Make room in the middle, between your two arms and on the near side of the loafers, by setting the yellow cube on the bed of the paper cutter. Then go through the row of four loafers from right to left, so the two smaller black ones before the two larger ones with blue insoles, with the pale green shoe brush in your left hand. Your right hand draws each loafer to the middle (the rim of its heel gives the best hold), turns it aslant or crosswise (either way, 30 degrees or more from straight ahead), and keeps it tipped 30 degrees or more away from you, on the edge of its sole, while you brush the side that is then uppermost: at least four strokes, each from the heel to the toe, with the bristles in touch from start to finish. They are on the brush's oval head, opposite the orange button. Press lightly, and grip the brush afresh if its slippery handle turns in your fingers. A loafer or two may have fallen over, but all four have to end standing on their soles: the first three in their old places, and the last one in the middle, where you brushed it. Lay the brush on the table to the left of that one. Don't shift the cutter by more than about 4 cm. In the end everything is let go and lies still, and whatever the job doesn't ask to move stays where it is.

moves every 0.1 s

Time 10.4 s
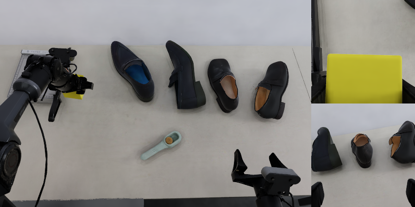C562 R574669301501530596599511496100 L434679361503593536599502488061

L471503514499498500500
L469505516498498500500
L464505519498497500500
L471505514499497500500
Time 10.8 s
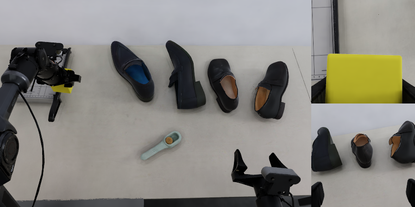C562 R574669301501530596599511496100 L424679367502594535600502490061

L471507513499497500500
L469510515
L464511518498497500500
L471510513
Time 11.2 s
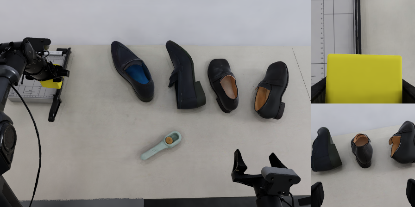C562 R574669301501529596599511496100 L413681372501594535600502493061

L471511511499497500500
L468513512
L462514514499497500500
L470512510
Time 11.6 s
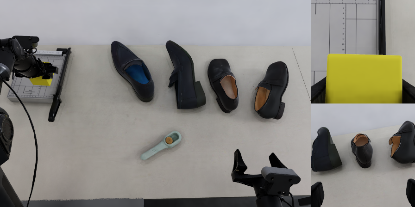C562 R574669301501530596599511496100 L402683376499594535600502496061

L470512508499497500500
L467513508
L462515510499497500500
L469513506
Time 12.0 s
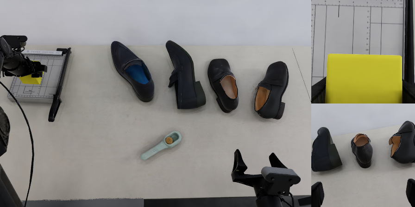C562 R574669301501529596599511496100 L393686378498594535600503498061

L482521502
L493527500
L497530501499499499500
L499525501
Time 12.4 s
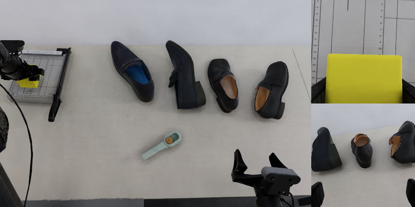C562 R574669301501530596599511496100 L388693378498594533600502500061

L500521502
L501518502
L502515502
L501514502500500500500
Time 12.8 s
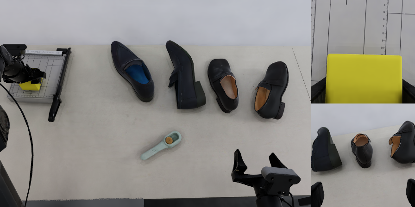C562 R574669301501530596599511496100 L388697378498595533600502500061

L500514501
L500506502
L501500501501501500500
L502500501500500500518
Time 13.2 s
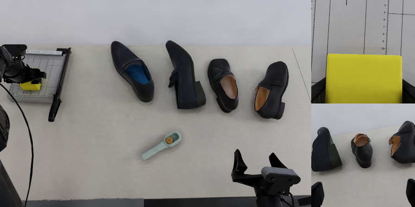C562 R574669301501530596599511496100 L388697379498594533600502500061

L502501501500500500518
L501501500500500500511
hold
L501502500
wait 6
R503488504492502500500 L500496498
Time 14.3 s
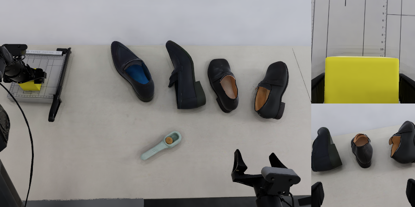C562 R574669302501531595599511495100 L388697379498594533600502500078

R507477508484504499500 L500491496
R510468517479504499500 L500483492
R512467524478504500500 L500476489
R514475530479502502500 L503473487
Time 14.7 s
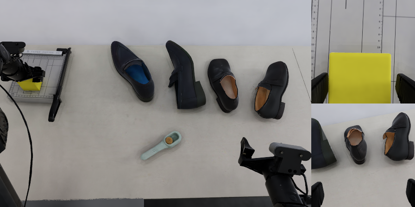C562 R577658308505551586599509489100 L389692378498594534600503499078

R516481533480501503500 L505473486
R512487530483499503500 L505478487
R513491531485499504500 L514482485499502499500
R517495533486499504500 L524485483498505498500
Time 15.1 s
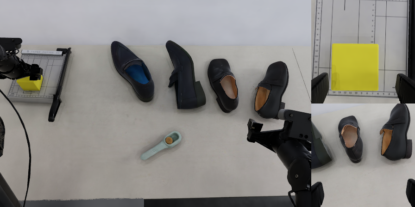C562 R582653319504567575599510487100 L392684374498594534600502498078

R520497536486498505500 L532486481498508498500
R513498524490498504500 L525490487498506498500
R514502524492498505500 L527490487499507498494
R517506526491498506500 L531489485498507498494
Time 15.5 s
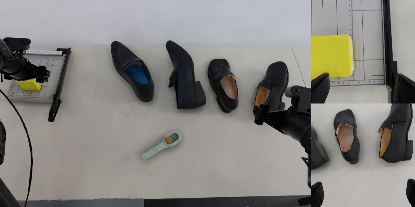C562 R587653329499575566598513487100 L401680370502594533600501491075

R522505533491498506500 L537487481498509498500
R516505524493498505500 L529490486499507498500
R517508522493497505500 L529490486499507498500
R520511524493497506500 L532489484499507498500
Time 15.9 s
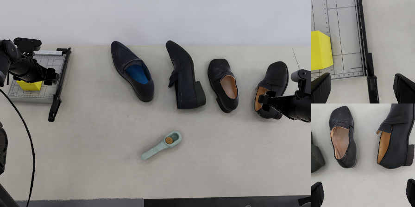C562 R593656338493581558598518487100 L411676366506594533598499483073

R524514529493497507500 L536487481498508498500
R517511520495498506500 L529490486498506498500
R518513518496497506500 L530491488498506498493
R521515520496497507500 L534491487498507498493
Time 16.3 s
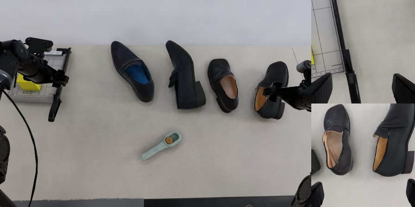C562 R600661347486584553597523488100 L421673362510594531597498474068

R525519524495496508500 L539489486498508498500
R518515517496497506500 L530492488498506498500
R517517514497497506495 L530494488498505497500
R520519515498497507495 L533494486498506497500
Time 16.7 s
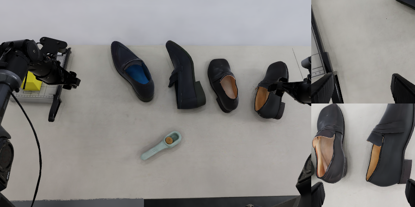C562 R607667353479585549595529489097 L432670360514594530594497466067

R525523518498497509500 L539494483498507497500
R518518512498497507500 L530495486498506498500
R516519510499497507500 L530497486498506498494
R516521510499496507500 L533499484497506497494
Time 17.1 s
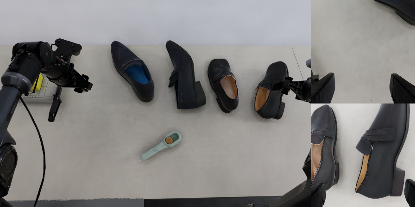C562 R615675358472584547593536491095 L443668356518594528591495458063

R519525511499496508500 L538499481497507497500
R514519507499497507500 L529499485497505498500
R507515506500498504500 L529501484497506498500
R501513506 L532503482497506498500
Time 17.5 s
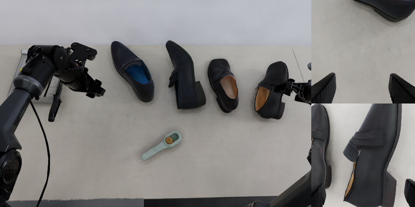C562 R619682361467583545591541492095 L453668353521594525587493451062

R499515508 L537504480497508497500
R499511506 L529502484498505498500
R499509505 L528504485498505498500
R497508505 L531506483498506498500
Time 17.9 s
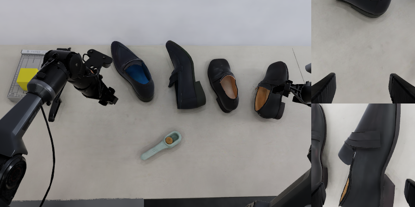C562 R620686362466583545591541492095 L465670346525595520582490443062

R496509505 L535508481498507498500
R495508503 L527506486499505497500
R496505501 L527508486499505497500
R497503500 L529511485499506498500
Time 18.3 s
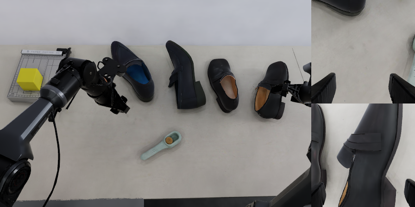C562 R619687363466583545591541493095 L474672341528595516577488437062

R497503500 L535513481499507498500
R497503500 L527511486498505498500
R497503500 L527514488498505498500
R498502500 L530516488497505498500
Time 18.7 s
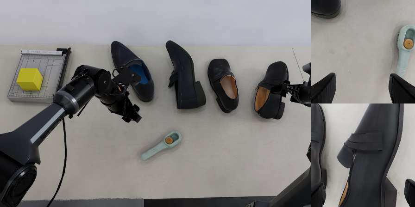C562 R619688363466582545591542493095 L484675336531594513571486431062

L536519486497507498500
L528515489498505499500
L528513490498505498500
L532512490499506498500
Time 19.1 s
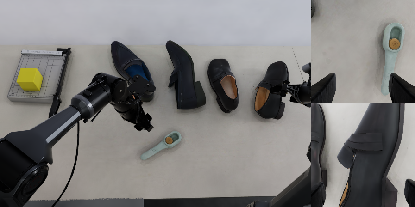C562 R619688363466582545591542493095 L494681331532595507566484426062

L538515489499507497500
L529511491499505498500
L529512492499505498500
L529512492499506498500
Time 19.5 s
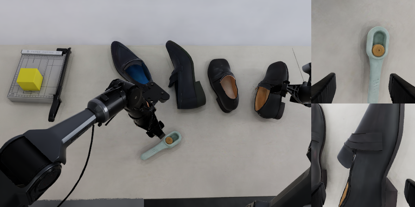C562 R619688363466582545591542493095 L502684328533594504561482423062

L530513492499506498500
L526512492499506498500
L519512496499504498500
L514512499
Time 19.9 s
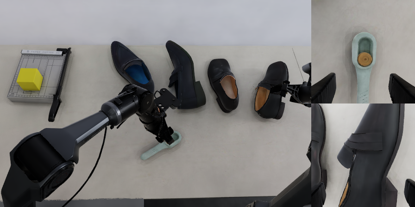C562 R619688363466582545591542493095 L510689325534594500555480419062

L511512501
L510510501
L510509501
L507506501
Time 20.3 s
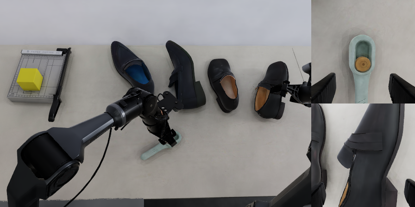C562 R619688363466582545591542493095 L513693324535594499555479419062

L506506502
L506506502
L506508502
L506507501
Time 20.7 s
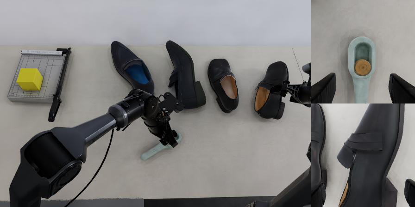C562 R619688363466582545591542493095 L514694325535594500555479419062

L505505501
L504503501
L503502502
L502501502
L502502501
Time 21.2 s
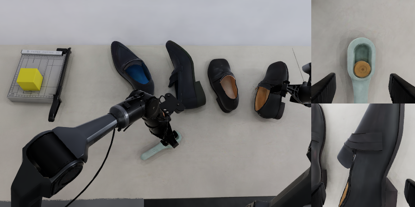C562 R619688363465582545591542493095 L515695324535594500555479419062

L502501502
L501500501
hold
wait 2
R499500501494495499500
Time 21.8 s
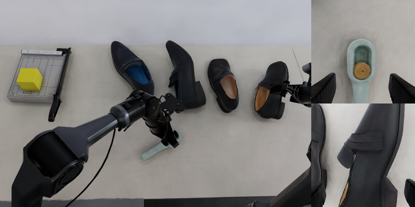C562 R619688363465582545591542493095 L515696325535593500555479419062

R498500502487491497500
R496505504489491498500
R496511505493494499500
R495517505497496501500 L504511500
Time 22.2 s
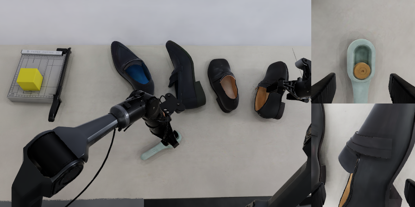C562 R617691366463586534591540497095 L515696325536593500555479419062

R496520505497497502500 L508523500501502500500
R495521505498498501500 L512528501
R495522505 L514529501501502500500
R496518506 L512524500
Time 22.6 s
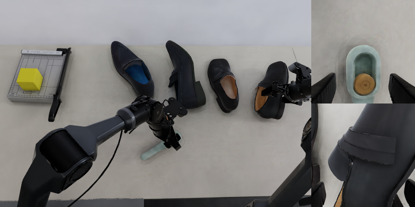C562 R615698367460587530591542498095 L518704325536593500553480418062

R496516505 L511519500
R497512504 L508513500
R498508503 L506509500
R500504502 L502507498499499500500
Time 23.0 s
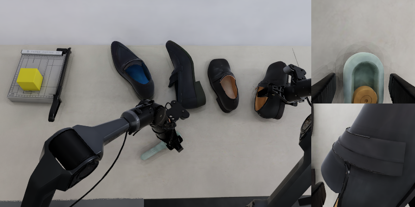C562 R613702368460587530591542498095 L520708326536593501553480418062

R500502501 L499506496498498501500
R500501501500500500460 L499505496498498501460
R500501501500500500460 L499504496498499501460
R501501501500500500460 L498504496499499501460
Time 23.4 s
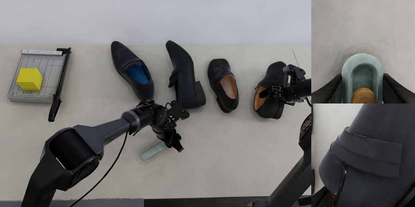C562 R613702368460587530591542498072 L521709326536593501554480418042

R501500501500500500460 L498504496499499501460
R501500501500500500460 L498504496499499501460
R501500501500500500460 L498504496499499501460
R501497501 L498500496
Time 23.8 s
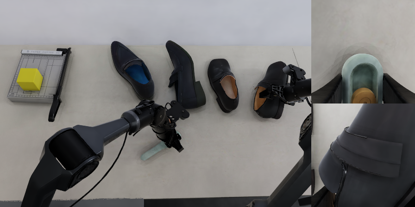C562 R613702368460587530591542499072 L521709326536593501554480419042

R501494501 L498496496
R501488501 L498488496
R501481501 L498480496
R501475500 L498471498
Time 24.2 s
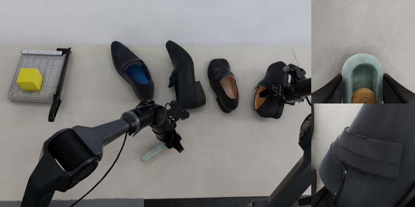C562 R613702368459587529590543497072 L520707324535594500555479419042

R501469500502500498490 L499464500
R501472501502500497490 L500470502
R502475502503500497490 L500480502
R503479503503500497490 L500489502
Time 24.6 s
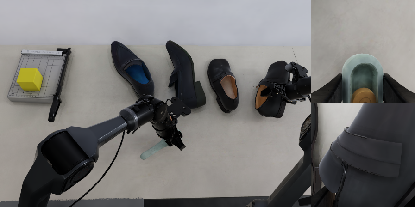C562 R613699367459587528590543496072 L520701324536593500555479419042

R503481503503500497490 L499492501
R502481503503500497490 L500492502
R502482502503499497490 L500492502
R502484502503499498490 L500492502
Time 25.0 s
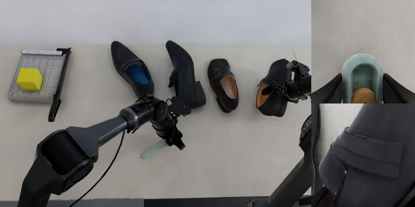C562 R614696368461587530591542496072 L520700324535594500555479419042

R502490502 L500494501
R501496501 L500497501
hold
hold
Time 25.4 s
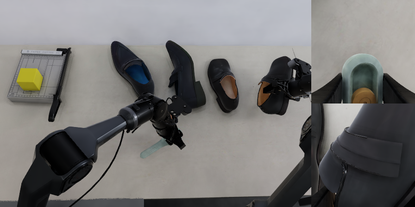C562 R614694368461587530591542497072 L520699325535594500555479419042

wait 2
R493492489500499499490 L485497499502496500490
R486484479500499498490 L471493498504491499490
R481479472499499497490 L462491498506488498490
R488486480 L473494502505490498490
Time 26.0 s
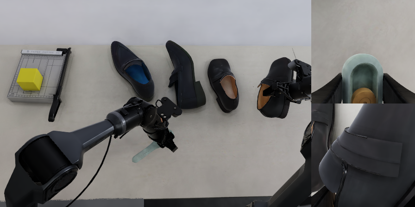C562 R610689362461587529591541499072 L513696322535594504560481422042

R488489480500499497490 L473494503506490498490
R485489476500499498490 L468493502507489498490
R481487471500498498490 L460492501508487498490
R487490479 L470494503506490498490
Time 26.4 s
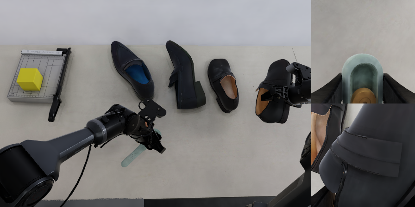C562 R604682354463588529592539502072 L501693321535592515569486429042

R486491479501498498490 L470493503507489498490
R483490476501497499490 L467492502507488498490
R478488471501496499490 L460491501508487498490
R484492479 L470494502506490499490
